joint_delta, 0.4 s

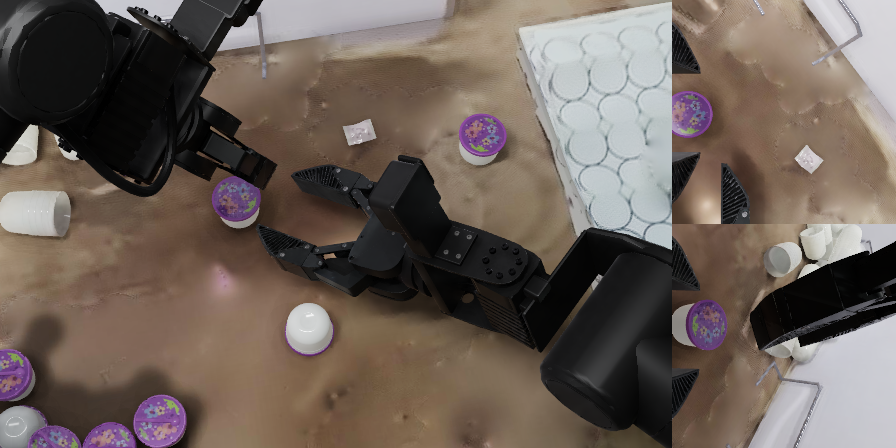R joints -12 -24 38 -100 -20 25 9, 498 39 68, 61 67 -42, 74 -67 0, 58. L joints -69 27 -63 -81 82 80 19, 532 85 123, 25 -22 -94, -67 -74 0, 59. Camera 157 61 828, 38 -8 -92, -19 -98 0

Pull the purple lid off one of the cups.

R484536519574522458503501 L519505478500467466476499
